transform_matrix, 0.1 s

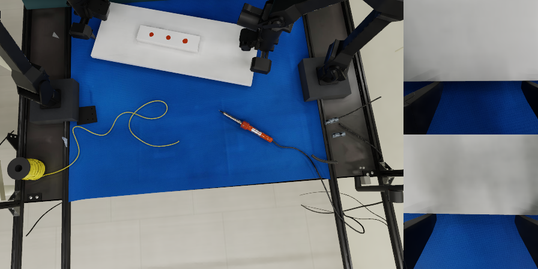R 103 -251 30, 2 3 -100, 96 -28 1, 86. L 269 316 31, -5 -4 -100, -96 28 3, 86. Camera -313 -16 846, 19 -1 -98, -9 -100 0
right matrix: 0.279 0.960 0.017 0.103 0.960 -0.280 0.032 -0.251 0.035 0.007 -0.999 0.030; gripper: 0.086
left matrix: -0.281 -0.959 -0.047 0.269 -0.958 0.282 -0.042 0.316 0.053 0.033 -0.998 0.031; gripper: 0.086

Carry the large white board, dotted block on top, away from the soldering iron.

right matrix: 0.279 0.960 0.024 0.105 0.958 -0.280 0.060 -0.244 0.064 0.006 -0.998 0.028
left matrix: -0.289 -0.956 -0.044 0.269 -0.955 0.291 -0.061 0.310 0.071 0.025 -0.997 0.026
